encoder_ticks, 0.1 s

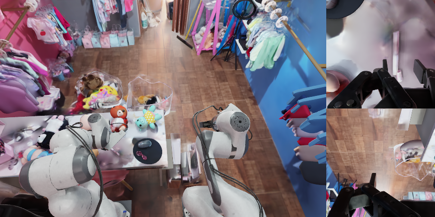R joints -4 -64 -8 -160 -4 126 -10, 345 -311 412, 48 0 -88, -1 100 0, 88. L joints -54 -5 60 -155 5 152 -47, 401 278 101, -1 -3 -100, -74 67 -2, 46. Camera -136 -31 1270, 57 -3 -82, -6 -100 0
2005,1323,1962,228,2006,3477,1938,88,1436,1992,2730,282,2101,3783,1508,46

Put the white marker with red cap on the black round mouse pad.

2005,1323,1962,228,2006,3477,1938,88,1418,2049,2735,291,2039,3816,1550,46
